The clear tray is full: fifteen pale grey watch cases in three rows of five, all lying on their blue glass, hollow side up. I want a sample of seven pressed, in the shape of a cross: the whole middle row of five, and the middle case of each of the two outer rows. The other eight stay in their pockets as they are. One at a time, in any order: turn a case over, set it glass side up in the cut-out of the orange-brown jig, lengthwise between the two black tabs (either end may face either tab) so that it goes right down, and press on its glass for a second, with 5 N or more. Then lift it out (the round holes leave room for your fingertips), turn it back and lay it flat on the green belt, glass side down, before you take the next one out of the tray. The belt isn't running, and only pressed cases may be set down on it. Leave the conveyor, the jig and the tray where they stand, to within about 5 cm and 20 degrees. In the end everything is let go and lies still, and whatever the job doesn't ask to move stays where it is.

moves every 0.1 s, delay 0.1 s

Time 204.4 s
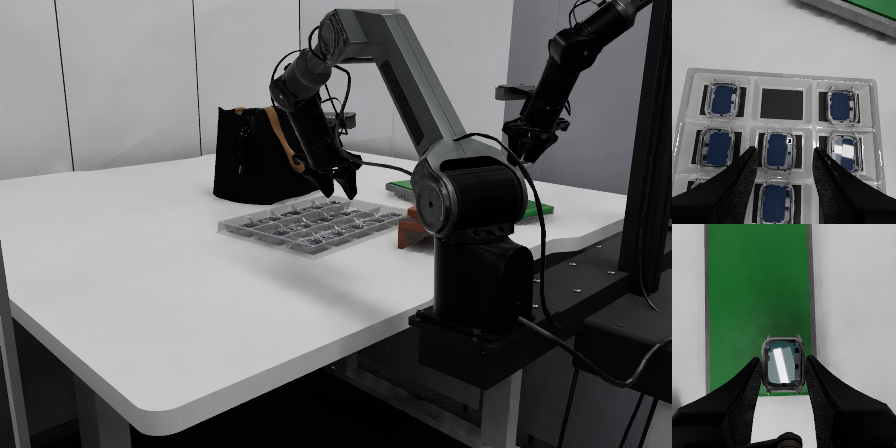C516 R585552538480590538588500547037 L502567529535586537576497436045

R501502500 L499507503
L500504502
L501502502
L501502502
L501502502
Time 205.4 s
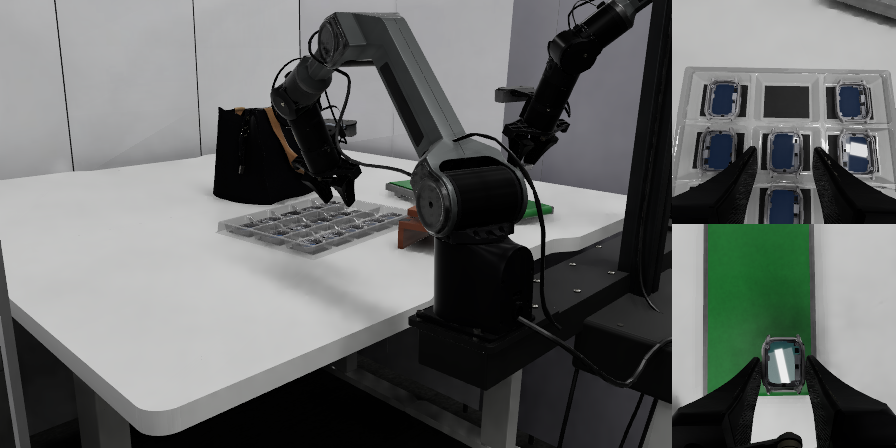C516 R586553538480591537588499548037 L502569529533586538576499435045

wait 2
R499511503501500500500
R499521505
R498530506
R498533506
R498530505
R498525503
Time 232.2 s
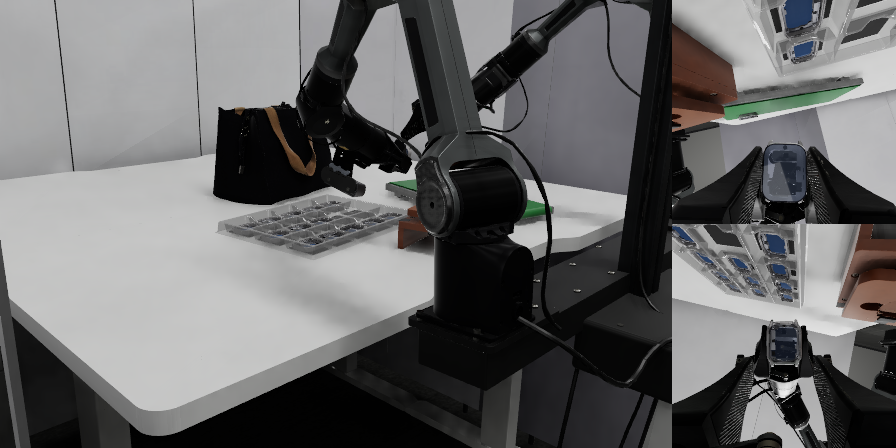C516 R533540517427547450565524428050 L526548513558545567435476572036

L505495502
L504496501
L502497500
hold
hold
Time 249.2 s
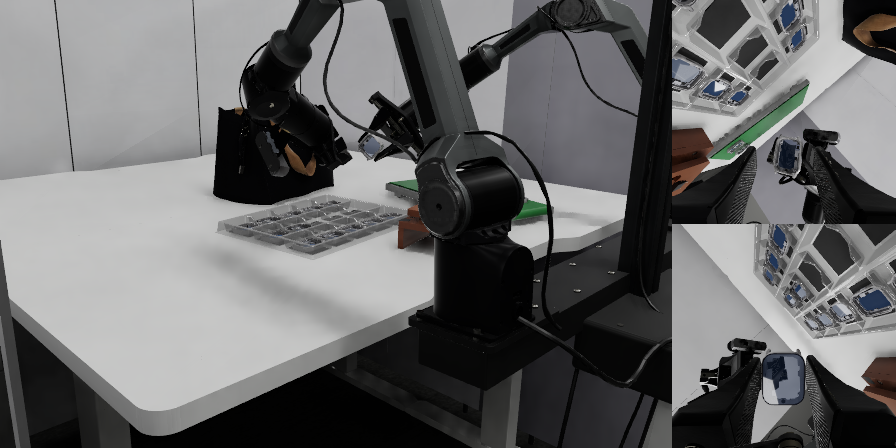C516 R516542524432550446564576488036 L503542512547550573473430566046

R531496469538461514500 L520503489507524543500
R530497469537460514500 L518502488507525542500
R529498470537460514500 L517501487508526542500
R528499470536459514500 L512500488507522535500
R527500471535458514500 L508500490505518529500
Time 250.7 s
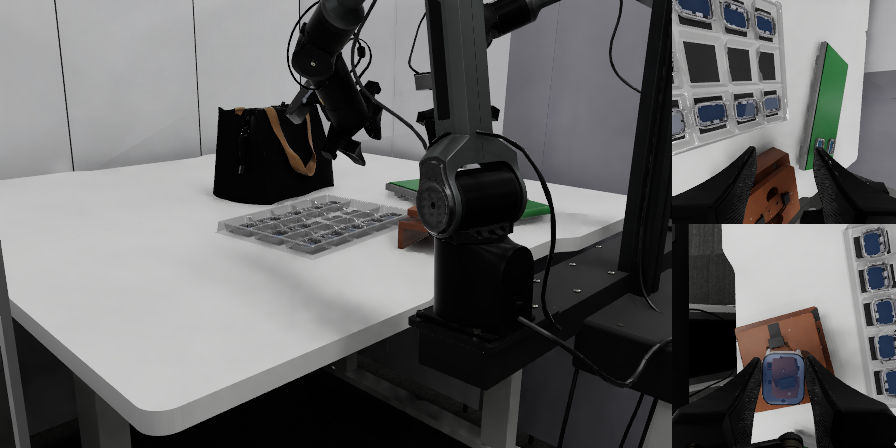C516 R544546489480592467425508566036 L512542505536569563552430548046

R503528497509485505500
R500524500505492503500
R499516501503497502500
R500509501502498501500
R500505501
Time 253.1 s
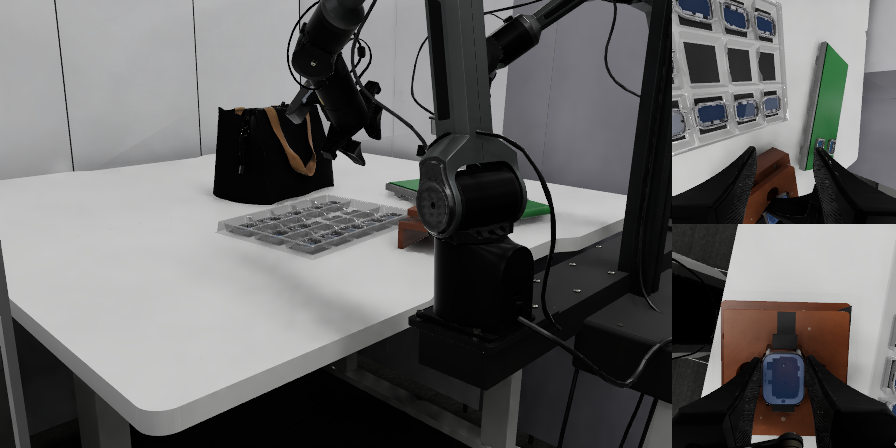C516 R545560488481595473416499554036 L512542505536569563552430548046

R499500499499501501510
R500493501499502500505
R501486502
R502484503499502500500
R501482503
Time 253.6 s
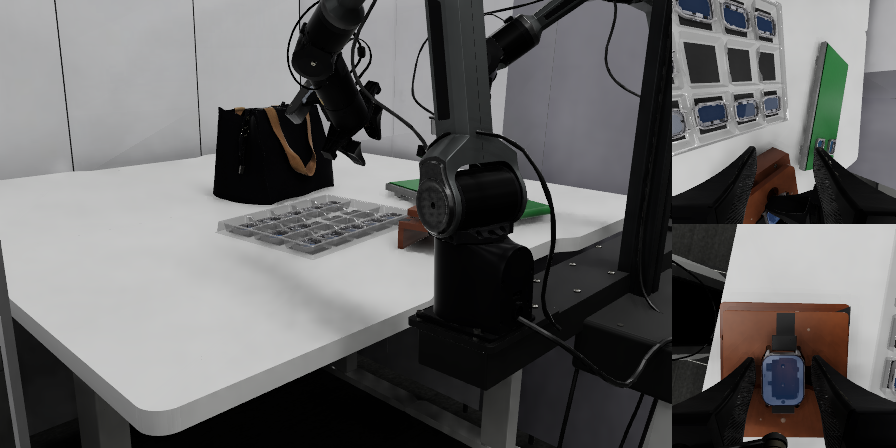C516 R545559488480594473416498555046 L512542505536569563552430548046

R500486503
R500490503
R500496503500501500462
R500501503500501500462
R500507502500501500476
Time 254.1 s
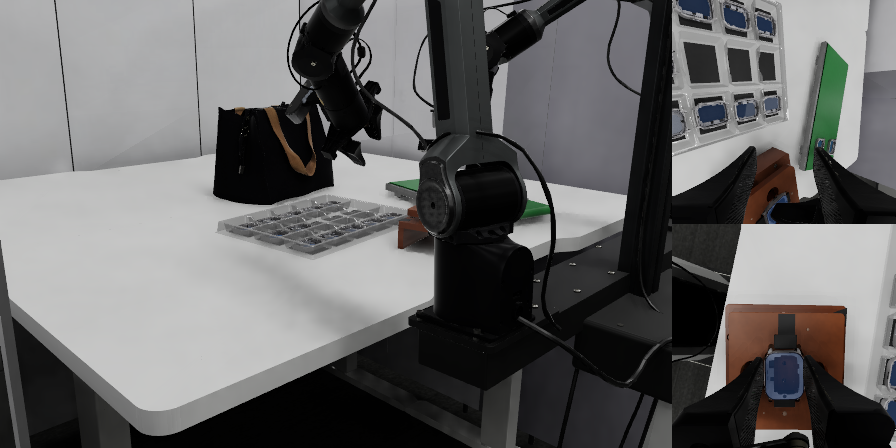C516 R545558488480594473416498555013 L512542505536569563552430548046

R501513502500501499495
R500515502
R500514502
R500513502
R500513502
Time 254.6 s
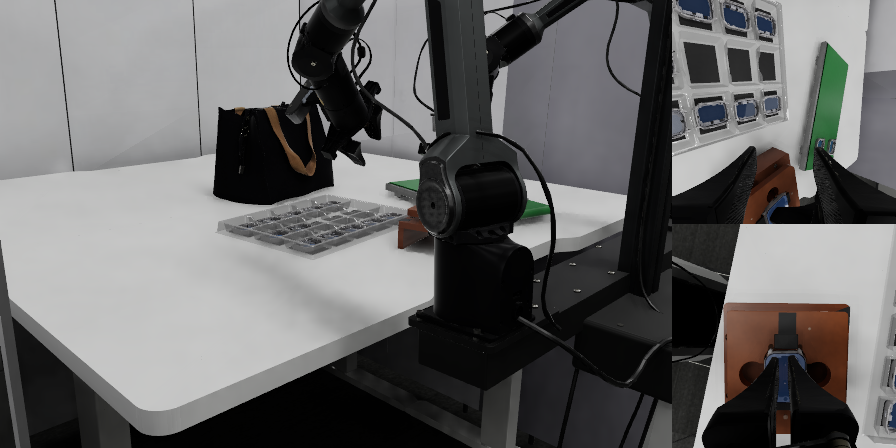C516 R546559488480594472416499555006 L512542505536569563552430548046

R500513503
R500513503
R500513503
R500513504
R500513504
R500513503
R500513503
R500513503
R500513504
R500513504
R500513504
R500513503
R500513503
R500513503
R500513503
R500513503
R500513504
R500513504
R500508504
R500504503
R500494503
R500483503
R499473511497509498500
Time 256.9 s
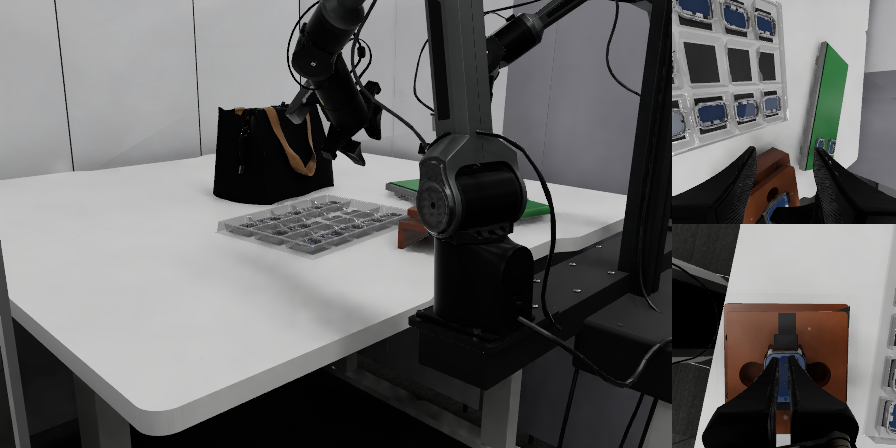C516 R545559488480594472417499556006 L512542505536569563552430548046

R498465519494517497500
R497467529488530494540 L504502498500503504500
R495473535483541492540 L508503496500507508500
R494481535479546490530 L513505491501517519500
R493485532477548490511 L517505486502525528500
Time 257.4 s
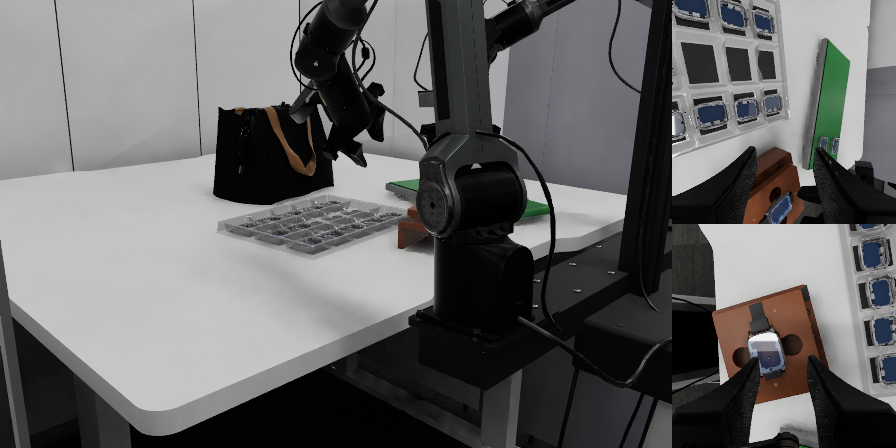C516 R543550500474591467452518586048 L515543504534573559564436542046

R493487527475547490500 L520503483504532534500
R492490523474546489500 L521501483504534535500
R493493518472545488500 L527500484505536534500
R494495515470544487500 L532499484505537532500
R495497511469543486500 L541501486505539529500
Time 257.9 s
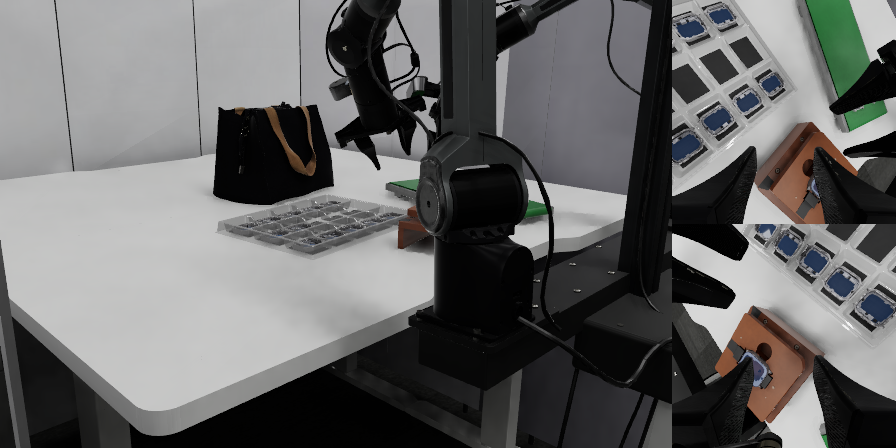C516 R540547510462583459509548587050 L525544498527582550594467502046

R495497508468542485500 L547503487505540527500
R495497505466541484500 L552509489506539523500
R494497504465540484500 L553513491507537520500
R494496502464539484500 L539519494506527513500
R494495500464538484500 L525525496504517508500
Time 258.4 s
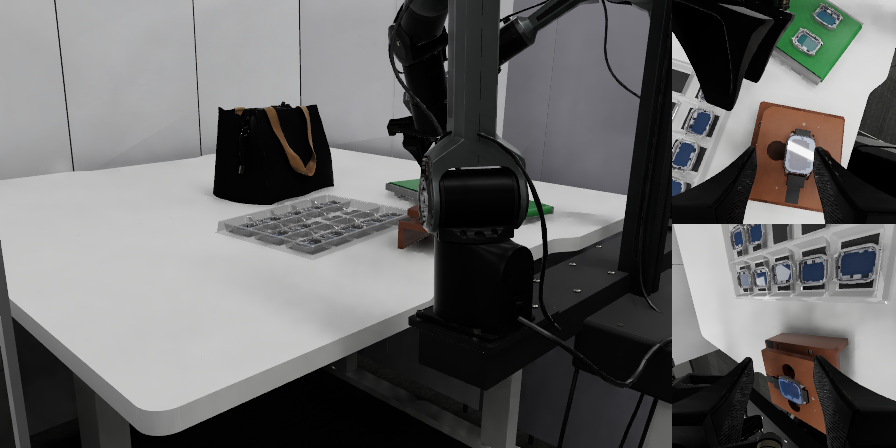C516 R537547513450571451561569539050 L545548493528586543587497450046

R494493500463537483500 L510525498502508504500
R493491502462536483500 L504522499
R494491504467530486500 L501512500
R495491505472524489500 L500506500
R498493502482513494500 L500503499
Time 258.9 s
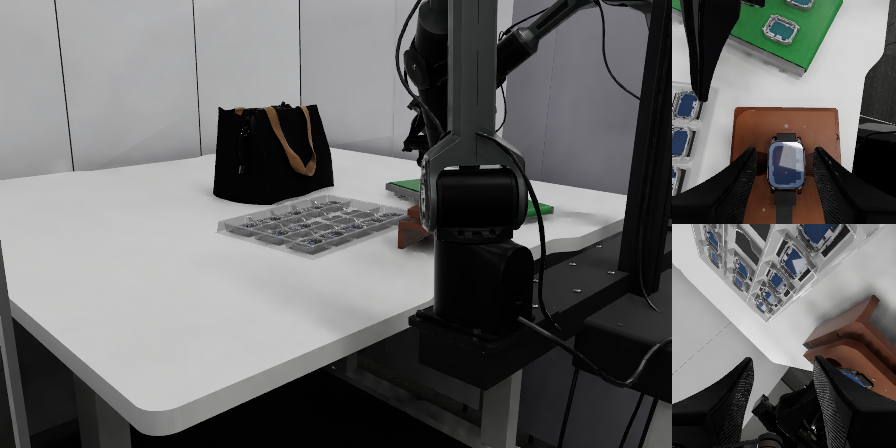C516 R534546515438560449577558475050 L548555493528586542583501444046

R501494499490506497500 L500502498
R502496497495501499500 L500502498
R503496497496499499500 L500502498
R502496497497499500500
R502496497497499500500
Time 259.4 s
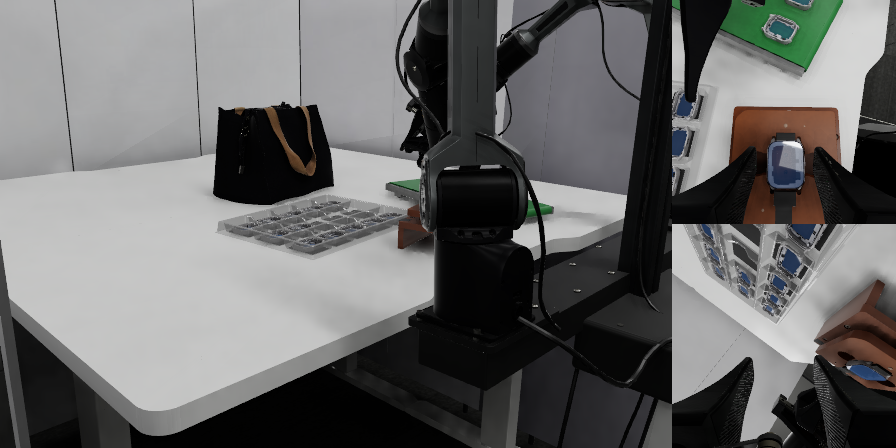C516 R533545515437557448577554466050 L548555493528586542583501444046

R501496498
R501497499
R500498500
hold
hold
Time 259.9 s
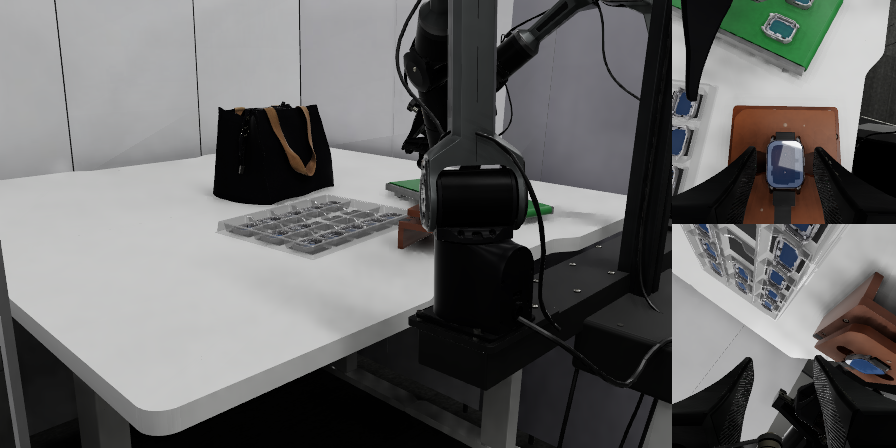C516 R534545515437557446577553466050 L548555493528586542583501444046

hold
L501505501
L501511502
L501514502
L501515501
L501512501
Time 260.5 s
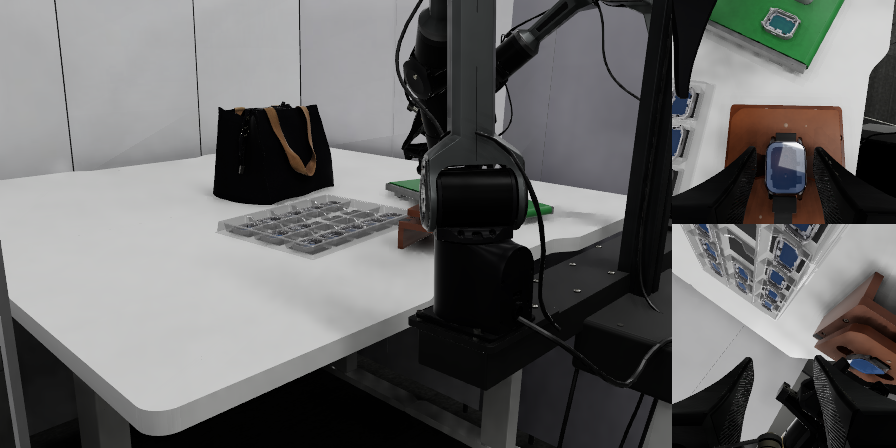C516 R534545515437557446577553466050 L548559493528586542583501444046

L501509500
L501505500
L500502500
hold
hold
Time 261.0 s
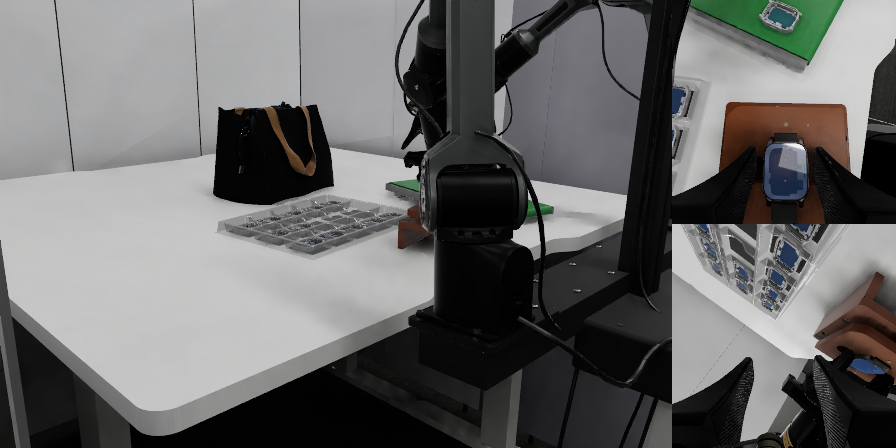C516 R534545515437556446577554466050 L548561493528586543583501444046

R500498501496503499500 L501501500500500500484
R501496502493507497500 L501501500500500500484
R504491505485513494500 L501496500500500500492
R507487507478519491500 L500491500500500500495
R506487505474521490500 L499480500499497498495
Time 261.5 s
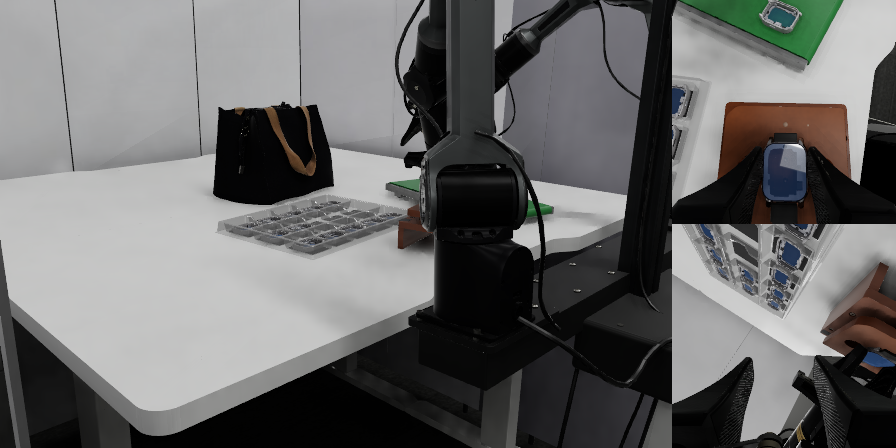C516 R534542517433553448574545451050 L548561493528586542583500445036

R503488503472522489500 L498469501499494496495
R498495498481515492500 L492466505495481487505
R496501494489508495500 L486470506490470479500
R497504494496502498500 L482476507486462472500
R499505496 L481480508485459469500
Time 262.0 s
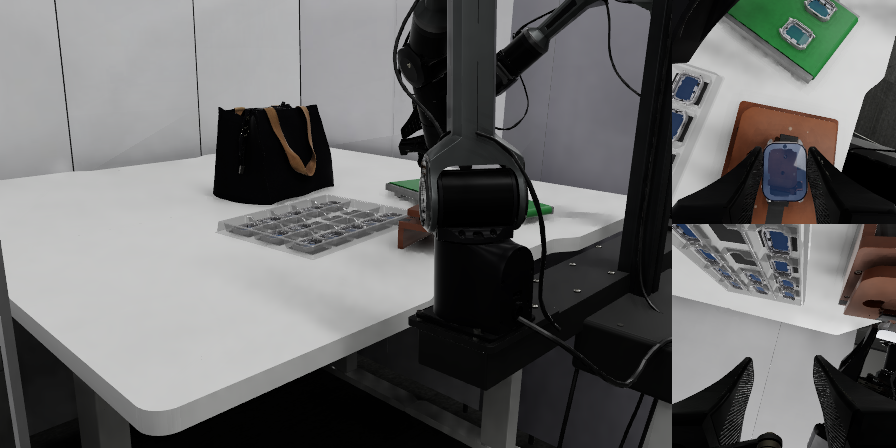C516 R533538518426545450565525428050 L545552494531586541593481469036

R501507497 L483483509485458468500
R501507497 L483486509485459467500
R501507497 L484489509484460466500
R501507497 L484491509484461465500
R501506498 L484491510483462464500
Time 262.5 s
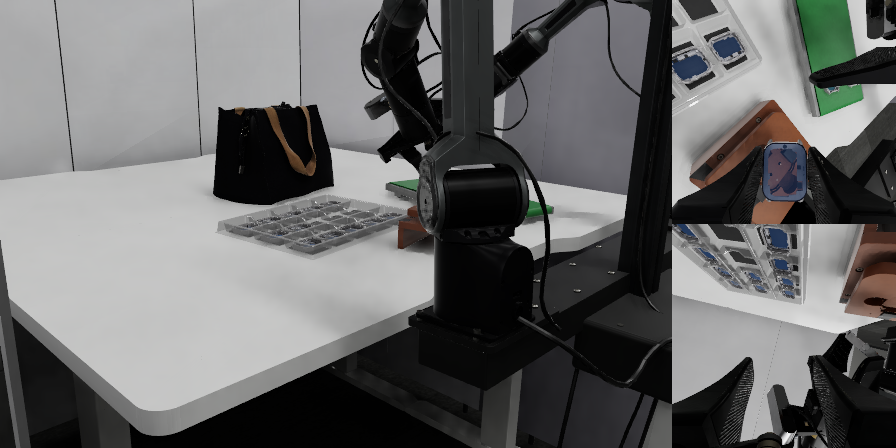C516 R533539518427546450565524428050 L538548498542579545576443530036

R501504498 L484491510483462463500
R501503500 L484491511483463462500
L485492511484464461500
L485492512484465461500
L485492513484467460500
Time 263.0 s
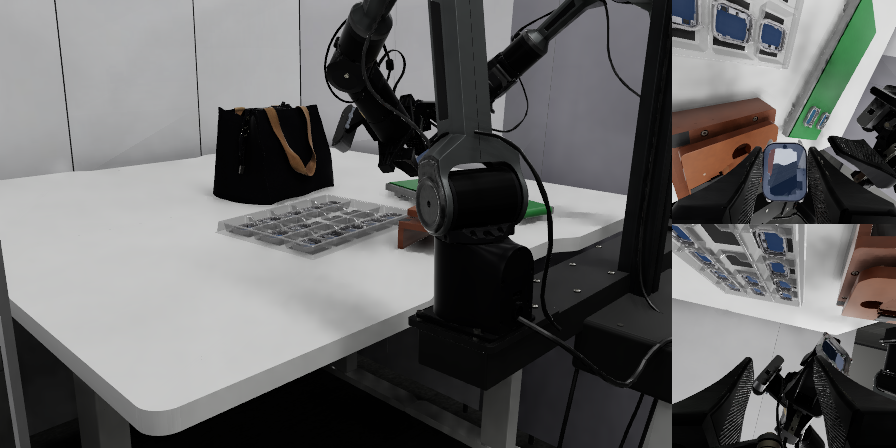C516 R533540517427546450565524428050 L532547503553568551515433572036

L486493514484468459500
L486493515484469458500
L489495518485470457500
L491497521485471457500
L497498520490480468500
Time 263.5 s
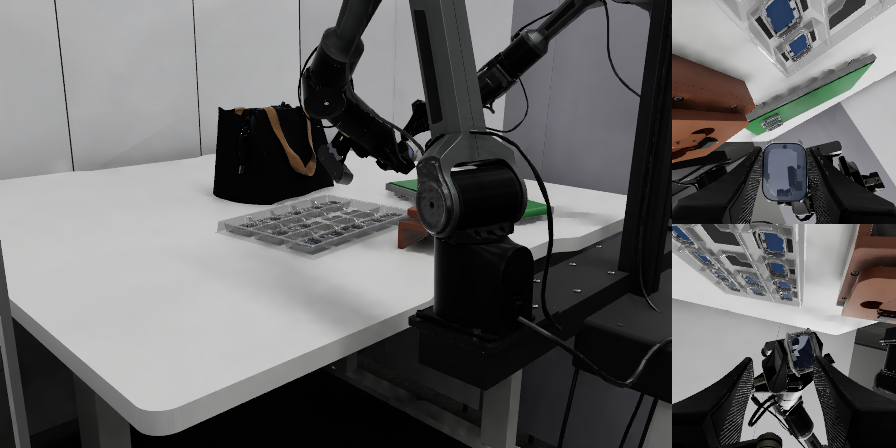C516 R533540517427546450565524428050 L527547509559551563449463578036

L502499518495488480500
L504497512499495491500
L504495507501499496500
L503494503
L501495502
